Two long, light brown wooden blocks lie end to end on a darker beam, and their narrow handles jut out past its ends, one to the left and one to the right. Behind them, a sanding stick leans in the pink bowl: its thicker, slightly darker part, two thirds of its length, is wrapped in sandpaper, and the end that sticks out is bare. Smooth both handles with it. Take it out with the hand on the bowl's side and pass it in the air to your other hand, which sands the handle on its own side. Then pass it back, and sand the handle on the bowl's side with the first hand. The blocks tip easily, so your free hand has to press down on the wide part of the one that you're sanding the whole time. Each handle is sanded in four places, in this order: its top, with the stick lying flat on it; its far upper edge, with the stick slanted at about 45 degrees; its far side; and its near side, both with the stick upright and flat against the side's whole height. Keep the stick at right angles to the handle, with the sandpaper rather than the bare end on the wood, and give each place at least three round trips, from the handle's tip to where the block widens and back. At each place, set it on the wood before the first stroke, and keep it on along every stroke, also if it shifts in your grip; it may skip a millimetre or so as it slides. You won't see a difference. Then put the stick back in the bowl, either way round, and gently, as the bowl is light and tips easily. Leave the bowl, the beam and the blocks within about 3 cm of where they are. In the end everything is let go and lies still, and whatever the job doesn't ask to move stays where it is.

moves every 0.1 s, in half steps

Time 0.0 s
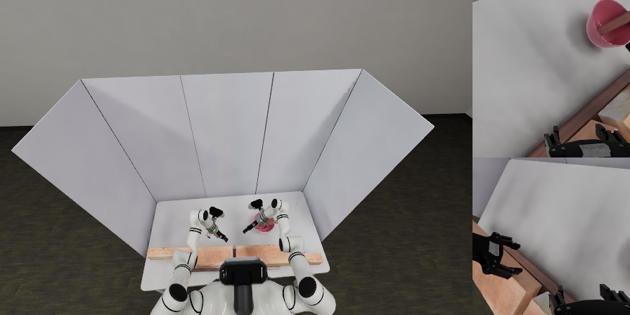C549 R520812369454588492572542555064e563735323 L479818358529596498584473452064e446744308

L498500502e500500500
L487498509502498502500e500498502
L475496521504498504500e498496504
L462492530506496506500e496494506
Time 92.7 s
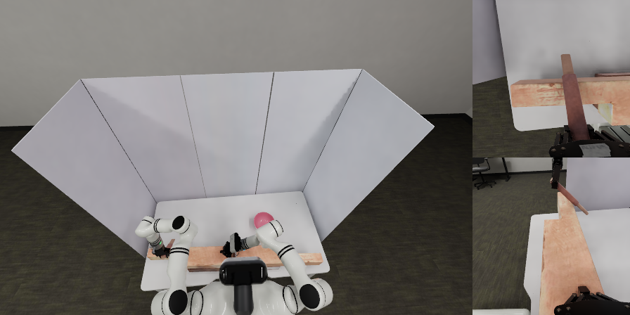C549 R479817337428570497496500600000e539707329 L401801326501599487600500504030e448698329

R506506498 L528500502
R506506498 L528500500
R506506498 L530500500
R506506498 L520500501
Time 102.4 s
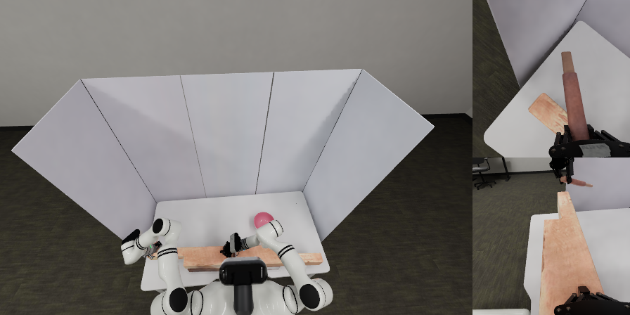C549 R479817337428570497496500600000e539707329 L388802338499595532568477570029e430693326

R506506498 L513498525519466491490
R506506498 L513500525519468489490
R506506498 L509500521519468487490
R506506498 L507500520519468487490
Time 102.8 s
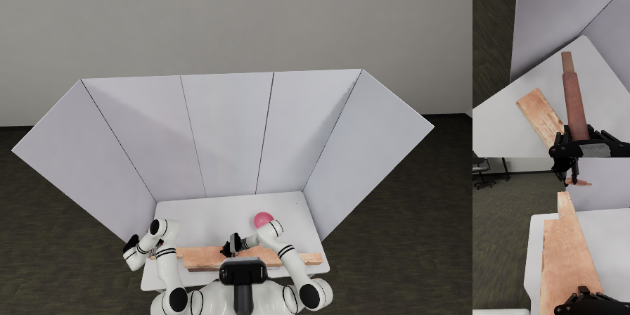C549 R479817337428570497496500600000e539707329 L392802342499590543548463579029e428693325

R506506498 L505500520517468485490
R506506498 L507500520517468485490
R506506498 L501500518517468485490
R506506498 L501502518515468483490
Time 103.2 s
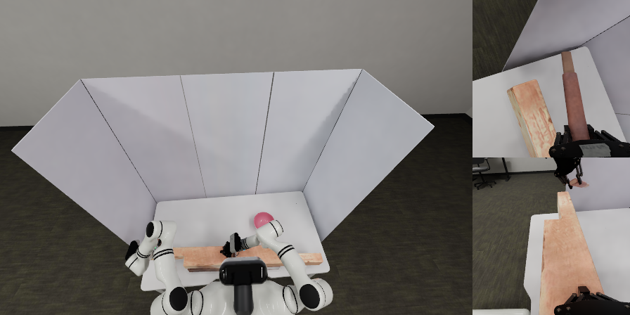C549 R479817337428570497496500600000e539707329 L394802346499585552528450582029e424694324

R506506498 L495502516515468481490
R506506498 L497502516515470481490
R506506498 L491502516515470481490
R506506498 L493500518515470481490
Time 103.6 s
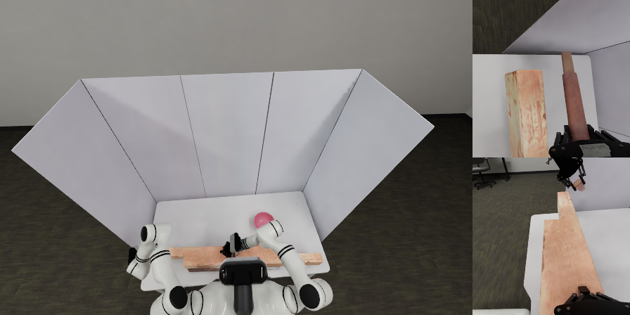C549 R479817337428570497496500600000e539707329 L394803349499580560501440580029e419696321

R506506498 L489502513513470479490
R506506498 L487502513513472479490
R506506498 L483502511513472479490
R506506498 L483502509513472477490
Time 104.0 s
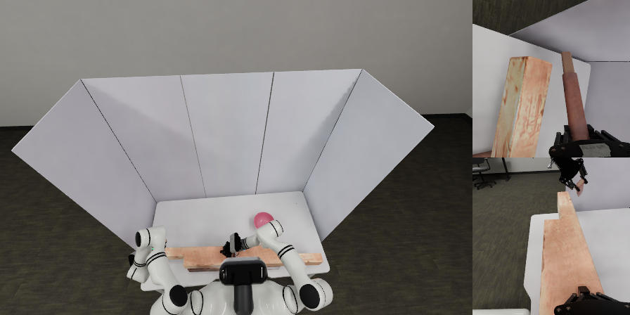C549 R479817337428570497496500600000e539707329 L393804352499574568471435570029e413699318

R506506498 L482502507511472477490
R506506500 L480504507511472477490
R506506498 L482504507511474477490
R506506498 L478504505509474476490
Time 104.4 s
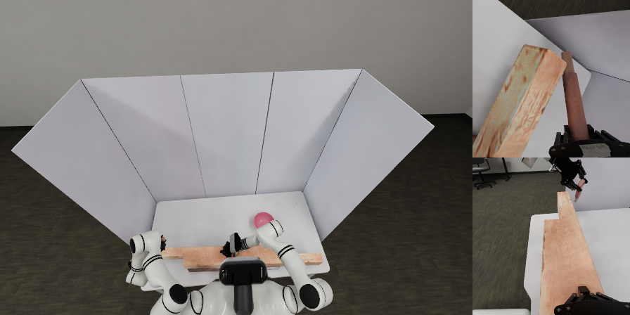C549 R479817337428570497496500600000e539707329 L390805353498569572449437559029e408702314

R506506498 L476504505509474474490
R506506498 L476504503509476474490
R506506498 L474506499507476474490
R506506498 L474504501507476474490
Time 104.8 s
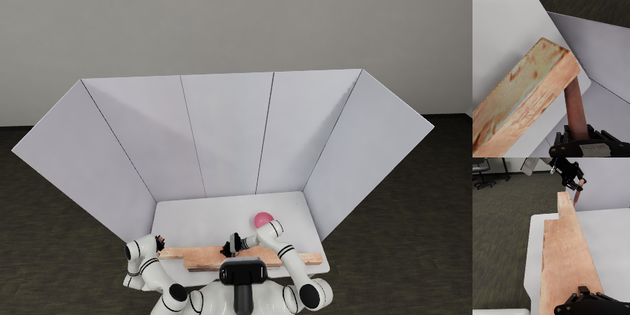C549 R479817337428570497496500600000e539707329 L386806354498565576426448542029e403706309

R506506498 L472506498507476474490
R506506498 L470506494508476472490
R506506498 L470506492505478474490
R506506498 L472506494505480478490
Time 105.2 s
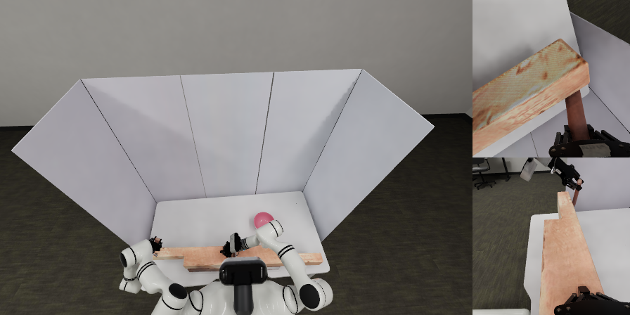C549 R479817337428570497496500600000e539707329 L382807353498562578412462528029e400709304

R506506498 L478504499503484484490
R506506498 L482504495501488486490
R506506498 L484502497503488484490
R506506498 L480502497503486486490
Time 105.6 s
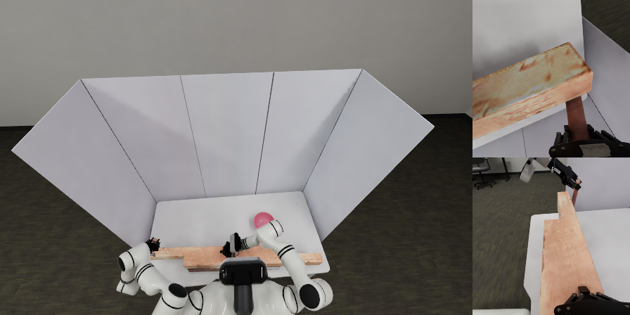C549 R479817337428570497496500600000e539707329 L378808352498561579405474517029e398710301

R506506498 L484502497503488488490
R506506498 L486502499503490488490
R506506498 L486502499503492490490
R506506498 L488504497501492490490
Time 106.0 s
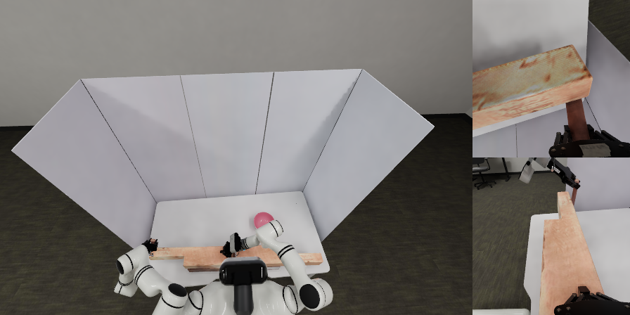C549 R479817337428570497496500600000e539707329 L375808351497560580402482510029e397712299

R506506498 L492504498501492490490
R506506498 L492502500502492492490
R506506498 L492502500502494492490
R506506498 L494502500500496494490
